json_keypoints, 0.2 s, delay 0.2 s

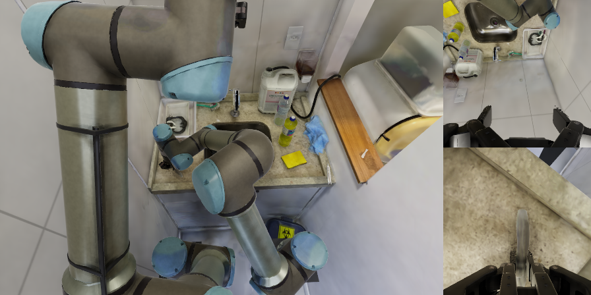R 452 282 26, 5 4 -100, -58 82 0, 17. L 367 68 789, 71 6 -71, 2 100 10, 88. Camera -123 48 1062, 55 -1 -84, -4 -100 -2
{"right": {"points": [445.7, 277.8, 145.7, 462.3, 267.3, 25.8, 440.9, 297.6, 26.0]}, "left": {"points": [282.4, 60.9, 873.4, 368.0, 121.3, 793.9, 366.1, 14.3, 783.4]}}

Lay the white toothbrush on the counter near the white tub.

{"right": {"points": [445.5, 277.4, 138.6, 466.4, 260.7, 18.8, 436.4, 303.2, 18.9]}, "left": {"points": [282.5, 60.9, 873.3, 368.1, 121.4, 793.8, 366.3, 14.3, 783.3]}}
